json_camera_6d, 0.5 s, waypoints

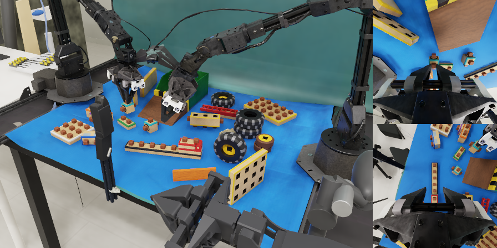R -53 -31 865, -49 70 52, 19 -50 84, 47. L -199 -83 1088, 1 87 50, 69 35 -63, 13. Camera 546, 0 -86 -51
{"right": {"position": [-0.053, -0.031, 0.865], "rotation": [-0.853, -0.509, -0.115, 0.187, -0.503, 0.844], "gripper": 0.047}, "left": {"position": [-0.199, -0.083, 1.088], "rotation": [0.719, -0.352, 0.599, 0.695, 0.352, -0.627], "gripper": 0.013}}

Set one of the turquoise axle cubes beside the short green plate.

{"right": {"position": [-0.053, -0.031, 0.865], "rotation": [-0.854, -0.508, -0.116, 0.185, -0.504, 0.844], "gripper": 0.048}, "left": {"position": [-0.200, -0.081, 1.090], "rotation": [0.725, -0.350, 0.593, 0.689, 0.363, -0.627], "gripper": 0.000}}
